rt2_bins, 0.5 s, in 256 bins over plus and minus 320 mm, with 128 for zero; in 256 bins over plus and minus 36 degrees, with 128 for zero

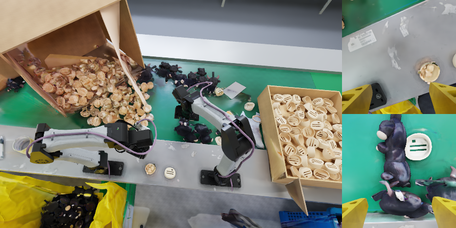R 290 -104 103, 24 -2 -97, -1 -100 2, 71. L 74 118 152, 19 -7 -98, -35 -94 0, 64. Camera -164 -44 939, 48 3 -88, 9 -100 2

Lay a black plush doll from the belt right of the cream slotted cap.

0 137 131 104 129 178 129 67 128 128 128 128 128 128 79
